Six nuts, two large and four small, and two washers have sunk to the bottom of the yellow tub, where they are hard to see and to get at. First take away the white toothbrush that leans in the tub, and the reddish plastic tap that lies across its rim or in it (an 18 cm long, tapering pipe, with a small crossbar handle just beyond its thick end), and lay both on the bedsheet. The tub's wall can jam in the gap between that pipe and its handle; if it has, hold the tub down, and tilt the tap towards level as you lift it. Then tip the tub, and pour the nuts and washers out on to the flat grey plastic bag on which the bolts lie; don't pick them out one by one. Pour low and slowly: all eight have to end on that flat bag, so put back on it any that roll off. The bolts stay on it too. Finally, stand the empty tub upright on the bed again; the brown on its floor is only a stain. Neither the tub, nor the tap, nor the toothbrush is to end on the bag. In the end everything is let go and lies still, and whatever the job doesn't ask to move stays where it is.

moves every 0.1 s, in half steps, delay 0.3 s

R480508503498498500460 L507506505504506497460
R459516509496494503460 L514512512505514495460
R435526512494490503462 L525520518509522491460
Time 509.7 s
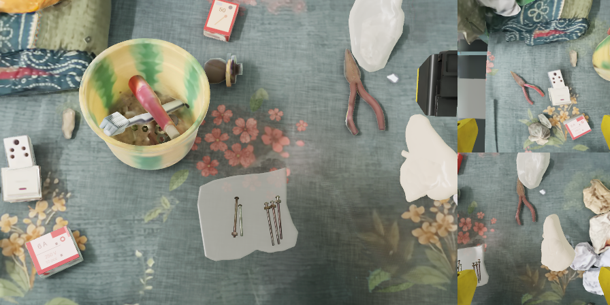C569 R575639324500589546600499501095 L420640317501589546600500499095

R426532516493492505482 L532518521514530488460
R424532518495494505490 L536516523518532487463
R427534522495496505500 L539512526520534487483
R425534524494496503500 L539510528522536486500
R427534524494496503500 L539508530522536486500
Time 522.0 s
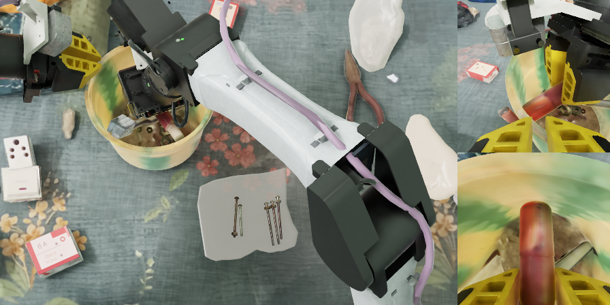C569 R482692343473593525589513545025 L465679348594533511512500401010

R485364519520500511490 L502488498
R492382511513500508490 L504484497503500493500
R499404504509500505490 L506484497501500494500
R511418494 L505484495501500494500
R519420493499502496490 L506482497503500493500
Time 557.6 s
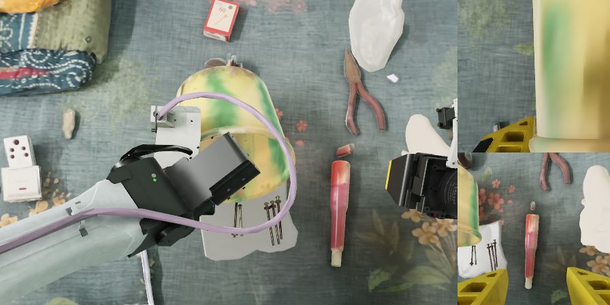C569 R567669308480586546597523500045 L491693315499584555600502498006

L534464521520512489494
L529462520517508489494
L525462516515506490494
L525462516515504490494
L525464516514504488494
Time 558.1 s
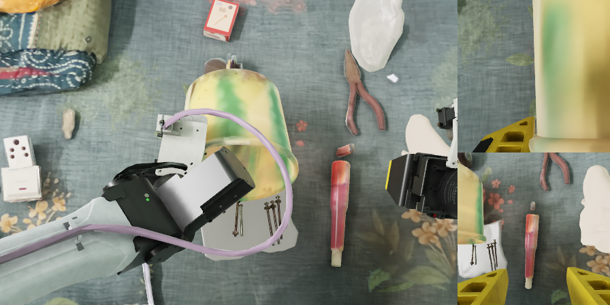C569 R567669308480586546597523500045 L492694316504578562599503489006

L523464515512502488494
L516470514511500490494
L511480508507500493494
L507488507
L507492503
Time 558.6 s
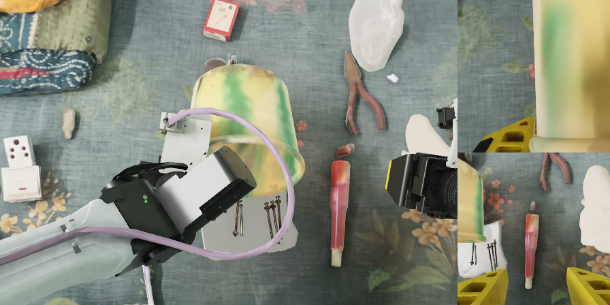C569 R567669308480586546597523500045 L494691317508575566599501487006

L504494501
L502496502
L502496502
L502496502
L502496502
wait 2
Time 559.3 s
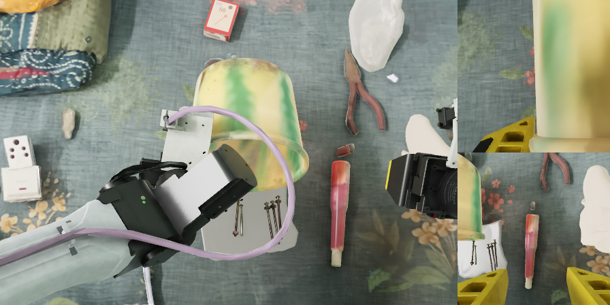C569 R567669308480586546597523500045 L495690318509574567599500487006

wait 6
L499504496504500501494
L499506492508500501494
L500510486518500501494
L497516480525500502494
L493520479531498501494
L494516485534496499494
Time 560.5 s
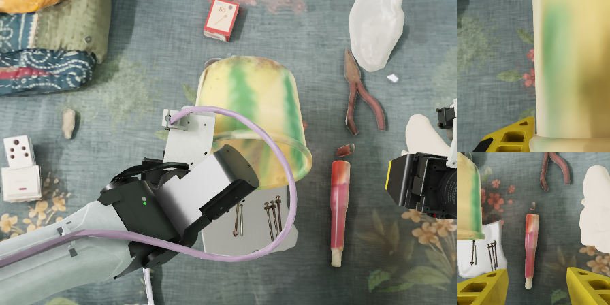C569 R567669308480586546597523500045 L496689318510572569599499486006

L495506493530494497494
L496496501528494496494
L497492505522494497494
L492498501518494499494
L489504498514494500494
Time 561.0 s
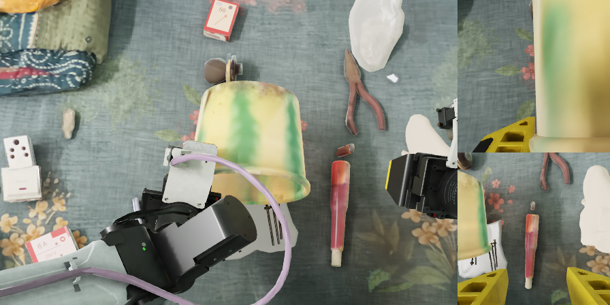C569 R567669308480586546597523500045 L496693313511560579599502484006

L489508496512496502494
L487510496512496502494
L489510496511496502494
L489510496511498504494
L489512494511498504494
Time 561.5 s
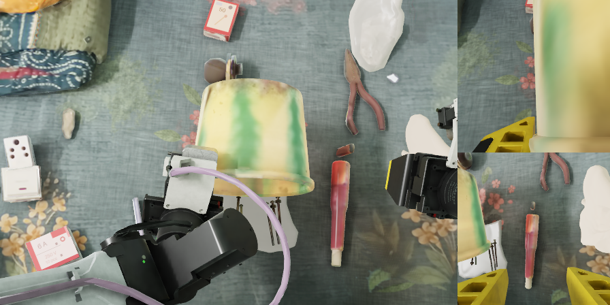C569 R567669308480586546597523500045 L497691313511553584599501486006

L487514494511498506494
L487516492509498507494
L487516494509498507494
L487518494509498507494
L487520494509498507494
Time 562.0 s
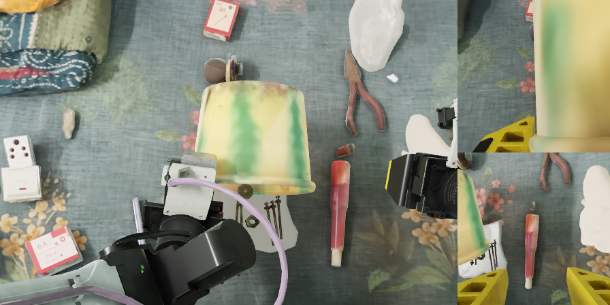C569 R567669308480586546597523500045 L497691312512549587599500486006

L487520492509498507494
L487522492509498509494
L487524492508498509494
L487526492508496511494
L485526492508496511494
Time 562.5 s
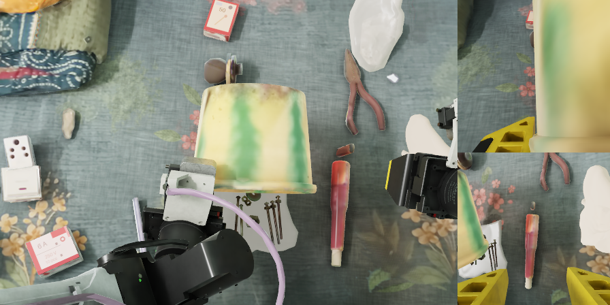C569 R567669308480586546597523500045 L497690311513543589599500486006

L485528492508498511494
L482528491508498511494
L485528492508498511494
L485528492508498511494
L485528492508498511494
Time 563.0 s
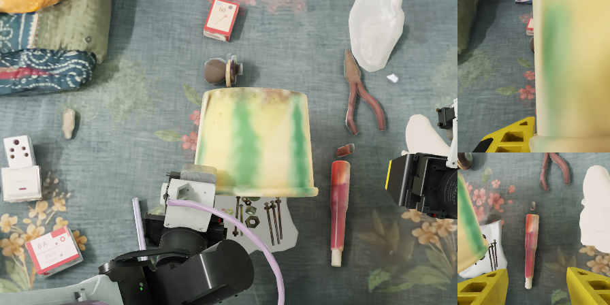C569 R567669308480586546597523500045 L497689310512538592599500487006

L484526490508498511494
L484526490508498511494
L485526492508498511494
L485526492508498511494
L485526492508498511494
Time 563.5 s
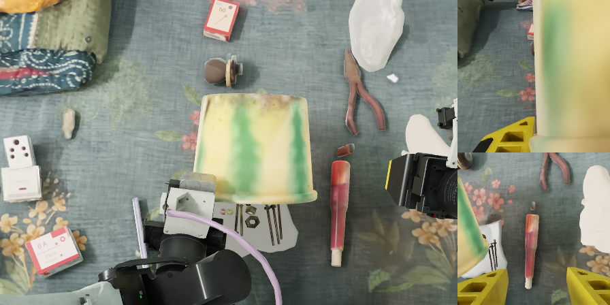C569 R567669308480586546597523500045 L497690310512533594599500487006

L484524490508498511494
L484526490508498511494
L484524490508498511494
L484524490508498511494
L484520490510498511494
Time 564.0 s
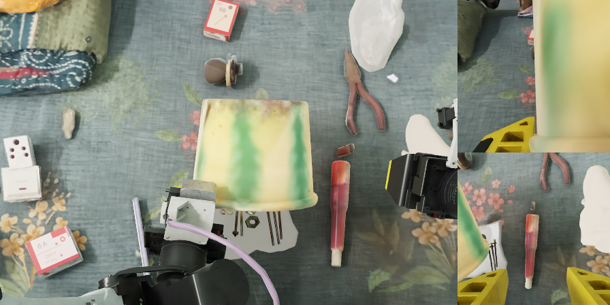C569 R567669308480586546597523500045 L498690309512528595599501487006

L484518488512498510494
L484518488514498510494
L484514488514498510494
L484512490514498510494
L486508490515498508494
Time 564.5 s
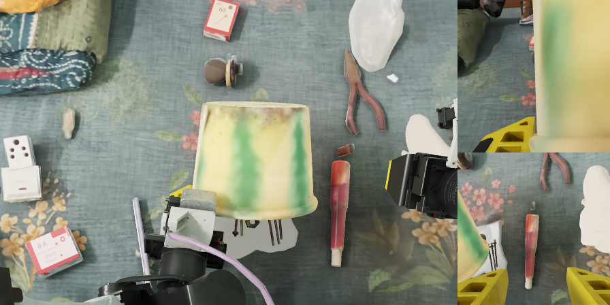C569 R567669308480586546597523500045 L497690307511522597599502488006

L487510492511498508494
L487514492505500507494
L487514494503500508494
L487518494499500508494
L487522494500500510494
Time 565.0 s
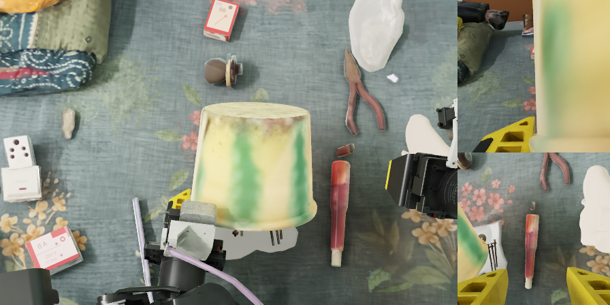C569 R567669308480586546597523500045 L497688306511513599599504489006

L487524496498500511494
L489522496498502511494
L493516497499502508494
L498510498
L502504500
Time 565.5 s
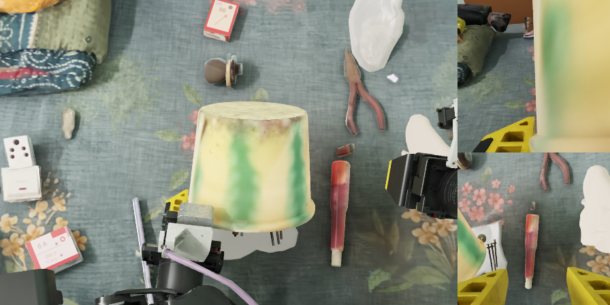C569 R567669308480586546597523500045 L496689306510513599599506489006

hold
hold
hold
hold
hold
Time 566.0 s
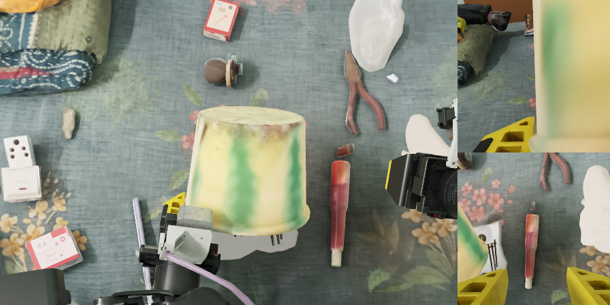C569 R567669308480586546597523500045 L495691305510513599599508489006

hold
L501496504492500499494
L502490510484500499494
L501478520467500499494
L502472526457498497494
L495484529448498504494
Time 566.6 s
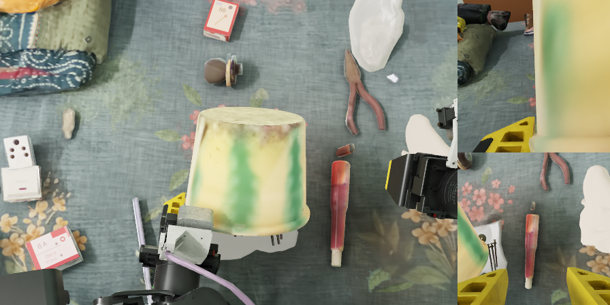C569 R567669308480586546597523500045 L496691305511516598599509488006

L488506524441502511494
L481526519436504516494
L478526516433504515494
L482520513435502510494
L485512510436500506494
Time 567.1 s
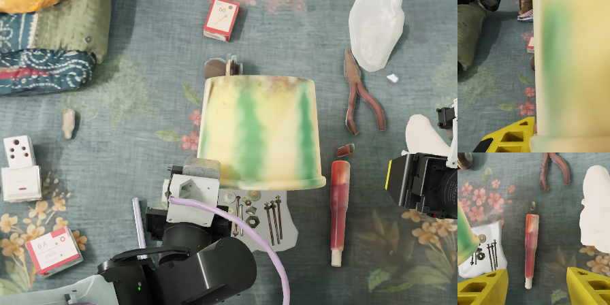C569 R567669308480586546597523500045 L498682313511539591599501487006

L484508503438494504494
L483512495438490504494
L477512481440482504494
L469508472442474503494
L467500469445468501494
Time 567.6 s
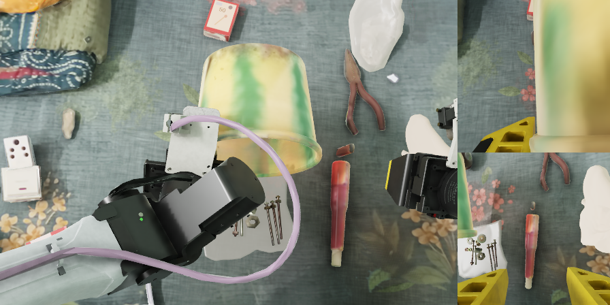C569 R567669308480586546597523500045 L498681319511565575599497488006

L465496469447464500494
L461494472449464498494
L461492474449462498494
L461488474449462496494
L463486473448462494494
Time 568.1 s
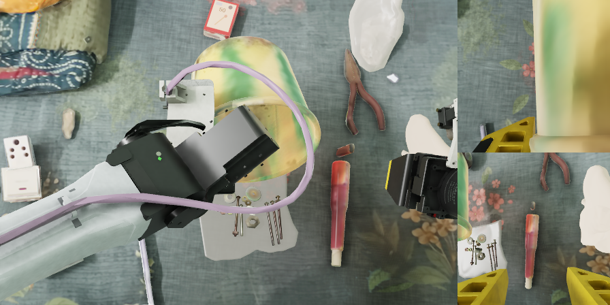C569 R567669308480586546597523500045 L497680318505585553600493503006

L463488473448464492494
L465488473448464490494
L467490473448464490494
L470488474449464488494
L472488474451464484494
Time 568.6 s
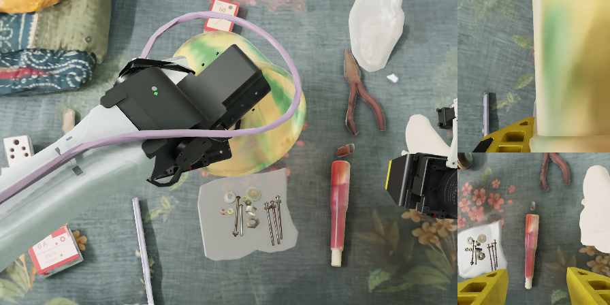C569 R567669308480586546597523500045 L493676318503595530596488527006

L472490474450466482494
L474490476452466479495
L476490477452466479495
L478492479454466477494
L478492479453466475494
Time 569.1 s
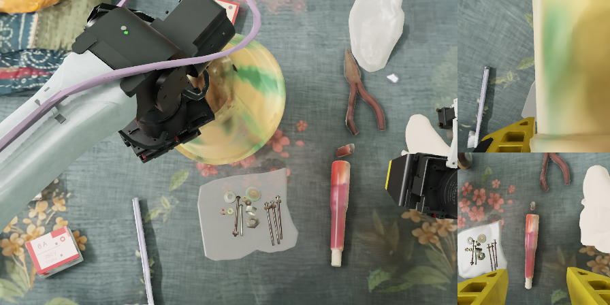C569 R567669308480586546597523500045 L489674319513599507585485551006

L479494481455466471494
L481494481456466468494
L483498480458468466495
L482502479458468466495
L485502482462468464494
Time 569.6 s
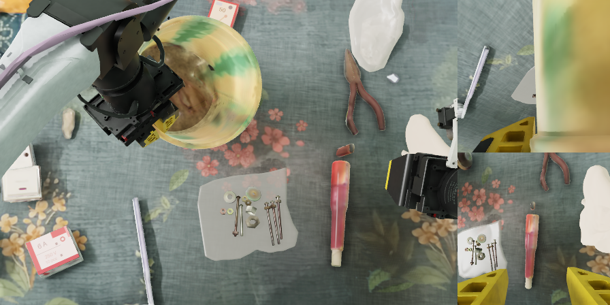C569 R567669308480586546597523500045 L485674322531595493569483570006

L488498486465466459495
L490508487467468459495
L492510489471470460495
L500498490481478467495
L506494489486486476495
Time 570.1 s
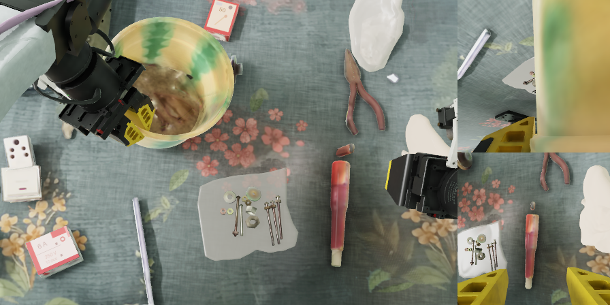C569 R567669308480586546597523500045 L479679322550585483550487585006

L510492488491492481495
L508496485492496487495
L503498483490496489495
L501498484491496491495
L501500484491496491495
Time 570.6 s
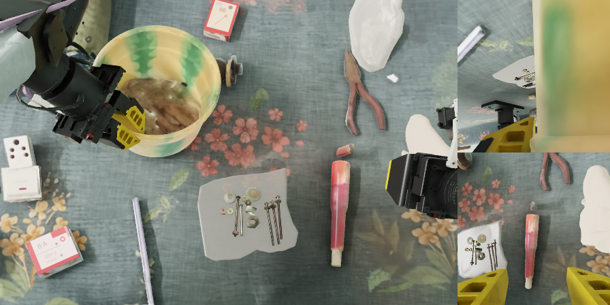C569 R567669308480586546597523500045 L479684322561578483542486590006

L501502484489496492495
L499502482489496494495
L497502480487496496495
L497500480488496498495
L495500481488498500495
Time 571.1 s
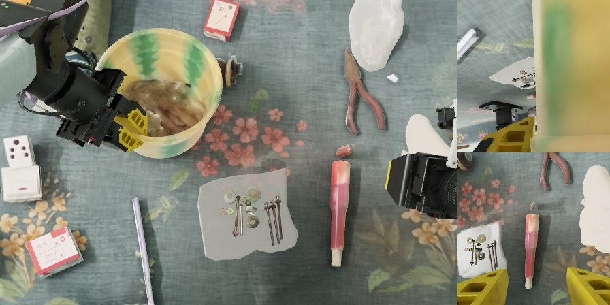C569 R567669308480586546597523500045 L479685323563576484541484590006

L495500481488498500495
L495500481488498500495
L495500481488498500495
L497500480488498500495
L497500480490498502495
L497500480490498502495
L497500484490498502495
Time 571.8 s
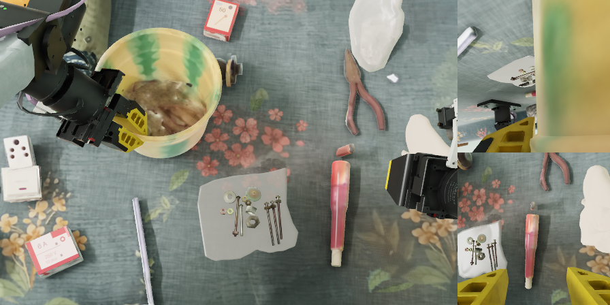C569 R567669308480586546597523500045 L479686323565575484540484590006

L496500488492500503495
L497500492494500503495
L497502496
hold
hold
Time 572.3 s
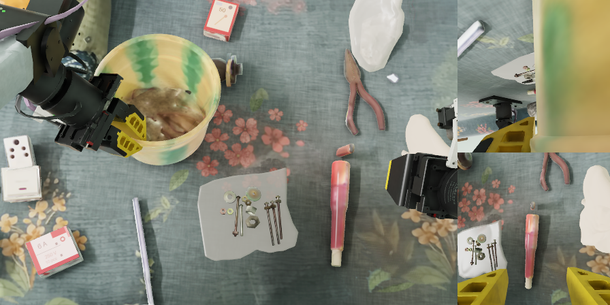C569 R567669308480586546597523500045 L479685321565574482540487591006

L498502500498500502540
L498502500498500502540
L501500504500500500540
L504500512506500497516
L504500514506500497509
L506500513506500497500
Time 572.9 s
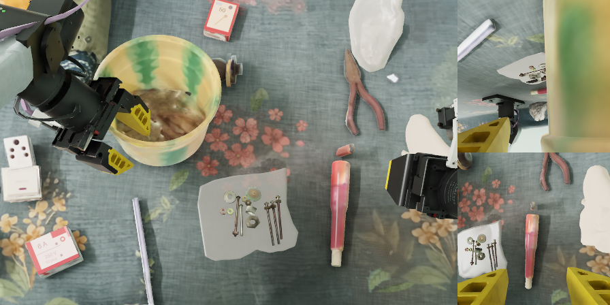C569 R567669308480586546597523500045 L478686319563575479540491591050

L506498513506500497500
L504498512506500497500
L504496510506500497500
L503476508
L503456504
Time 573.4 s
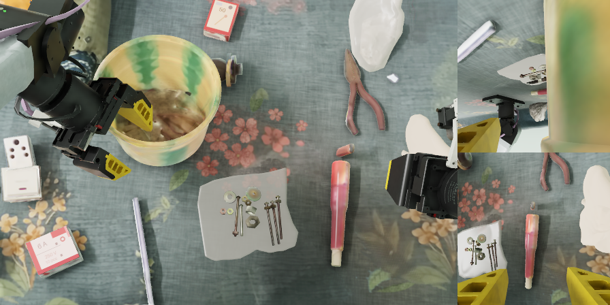C569 R567669308480586546597523500045 L478686319563575480540491591059

L502422500504500499500
L498400490503500504500
L495408479512498510500
L489426471521496517500
L488446463526496524500
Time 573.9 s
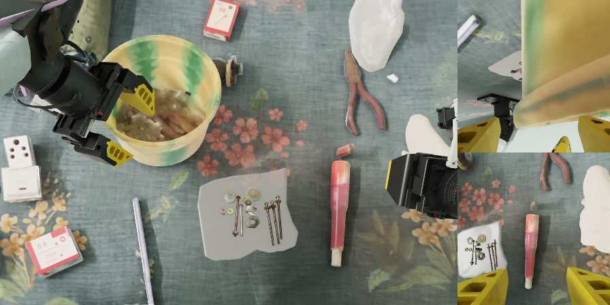C569 R567669308480586546597523500045 L479680323564575484539486591059

L485460470530494526500
L484472478533492527500
L482476489535492529500
L486482498528494522500
L486490502518494513500
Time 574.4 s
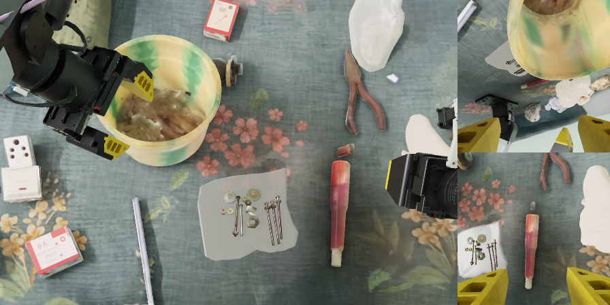C569 R567669308480586546597523500045 L479665319556583499540474588059

L486500504509494509500
L490502502507496505500
L492500499507498503500
L493498497507500503500
L495496497
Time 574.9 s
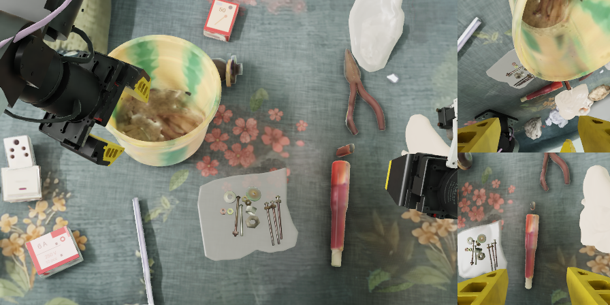C569 R567669308480586546597523500045 L478663319549587508541469586059

L498494498
hold
hold
hold
hold
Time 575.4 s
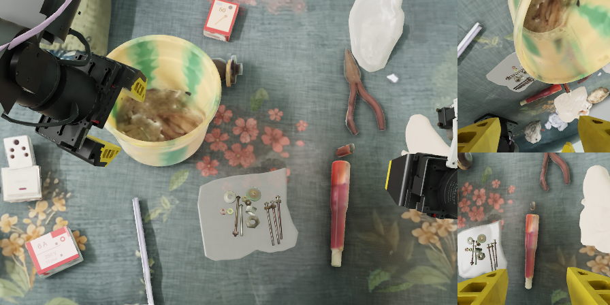C569 R567669308480586546597523500045 L477663319548587511540467585059

hold
hold
hold
hold
hold
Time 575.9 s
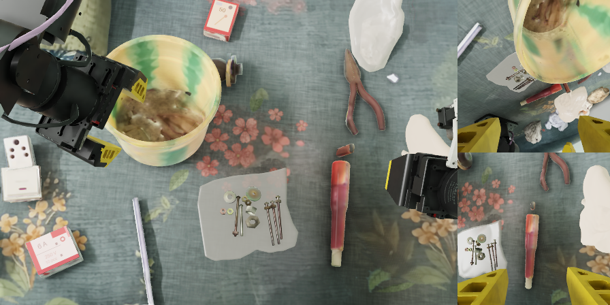C569 R567669308480586546597523500045 L477663319548587510541467585059

hold
hold
hold
hold
hold
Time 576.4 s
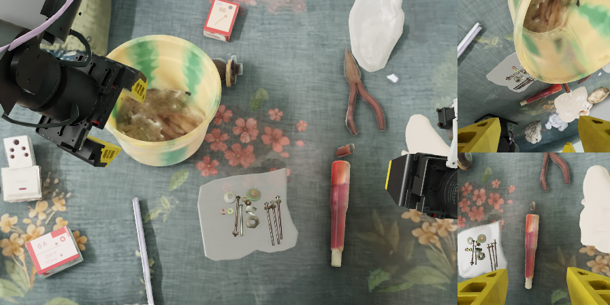C569 R567669308480586546597523500045 L477663319548587510541467585059

hold
hold
hold
hold
hold
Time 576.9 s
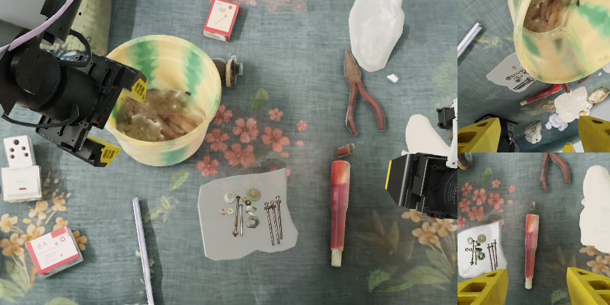C569 R567669308480586546597523500046 L477663319548587510541467585059

done
